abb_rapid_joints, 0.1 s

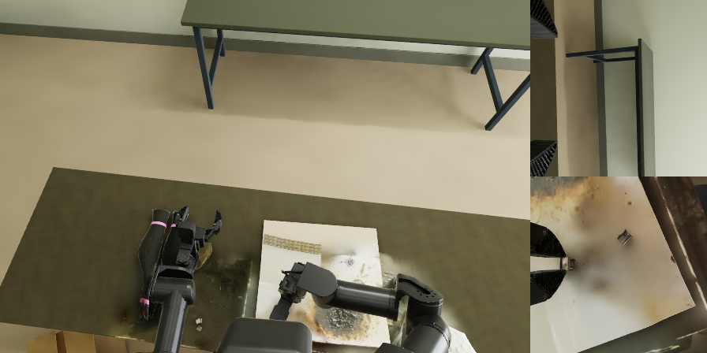R joints -48 -41 89 -113 42 13 77, 297 -91 53, 1 0 -100, 46 89 0, 13. L joints -2 10 -4 -91 7 12 -4, 594 224 148, 96 -14 -26, -15 -99 -1, 105. Camera 27 4 1374, 50 0 -87, 0 -100 1
T_ROB_R: MoveAbsJ [-47.8,-41.0,88.5,-112.6,41.7,13.3,76.6], vmax, fine, tool0;
T_ROB_R: g_MoveTo 13.3;
T_ROB_L: MoveAbsJ [-2.0,9.9,-3.6,-90.6,7.2,11.8,-4.3], vmax, fine, tool0;
T_ROB_L: g_MoveTo 105.2;

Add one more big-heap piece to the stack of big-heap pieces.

T_ROB_R: g_MoveTo 26.3;
